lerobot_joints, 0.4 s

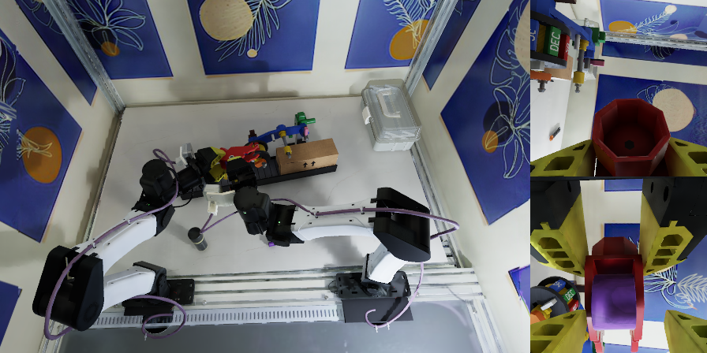R joints 73 91 54 28 54 -82, 259 64 266, 94 32 -10, 10 2 99, 49. L joints -18 64 26 36 37 -95, 295 99 252, 57 -82 -4, 13 4 99, 40. Camera -196 -23 941, 53 1 -85, -3 -100 -3
{"right_j1.pos": 73.3, "right_j2.pos": 90.5, "right_j3.pos": 54.0, "right_j4.pos": 28.2, "right_j5.pos": 53.6, "right_j6.pos": -82.3, "right_grip.pos": 53, "left_j1.pos": -18.4, "left_j2.pos": 64.4, "left_j3.pos": 25.8, "left_j4.pos": 36.1, "left_j5.pos": 36.6, "left_j6.pos": -94.8, "left_grip.pos": 43}

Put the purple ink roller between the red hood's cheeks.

{"right_j1.pos": 76.1, "right_j2.pos": 87.7, "right_j3.pos": 52.1, "right_j4.pos": 24.8, "right_j5.pos": 56.3, "right_j6.pos": -81.3, "right_grip.pos": 53, "left_j1.pos": -18.5, "left_j2.pos": 64.5, "left_j3.pos": 25.8, "left_j4.pos": 37.1, "left_j5.pos": 36.2, "left_j6.pos": -94.9, "left_grip.pos": 30}
